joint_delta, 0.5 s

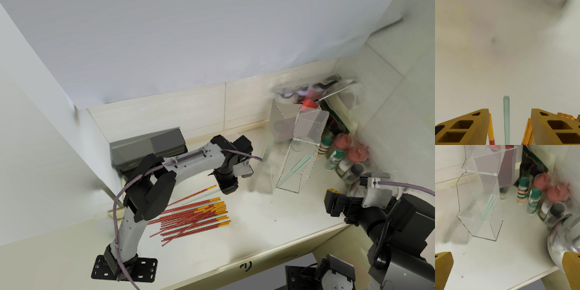R joints -24 29 58 -63 -20 -12, 175 -325 280, 84 0 -54, -1 -100 -1, 94. L joints -46 124 99 -61 2 18, 296 0 44, 3 -6 -100, -89 -45 0, 35. Camera -98 12 875, 56 3 -83, 6 -100 0

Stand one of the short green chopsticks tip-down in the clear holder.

L508512499494494512483
